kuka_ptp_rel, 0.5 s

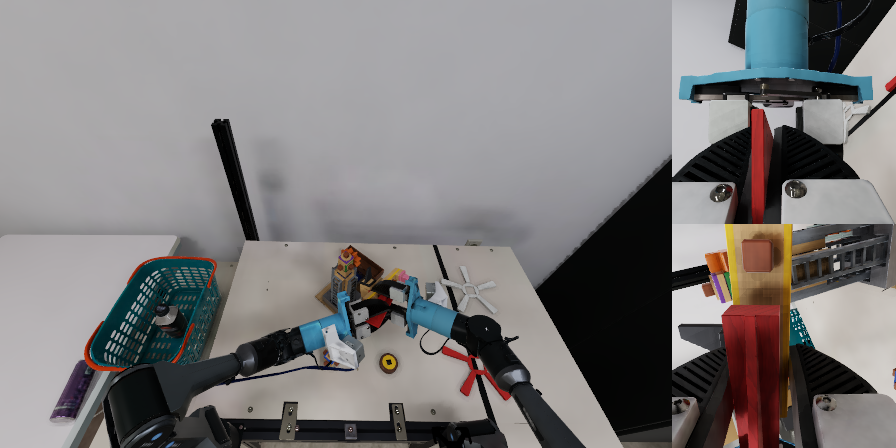R joints 4 60 -36 82 44 4, 275 -87 230, 57 75 -34, -37 -14 -92, 31. L joints -50 81 -37 32 -44 43, 219 -93 257, 35 -94 1, -37 -15 -92, 6. Camera -87 36 853, 70 -2 -71, 1 -100 3

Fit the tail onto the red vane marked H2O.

R: PTP_REL {A1 0.00, A2 0.00, A3 -0.04, A4 0.00, A5 0.08, A6 0.00}
R: GRIP(0.0)
L: PTP_REL {A1 1.45, A2 0.23, A3 0.45, A4 1.56, A5 -1.13, A6 -0.66}
L: GRIP(0.0)
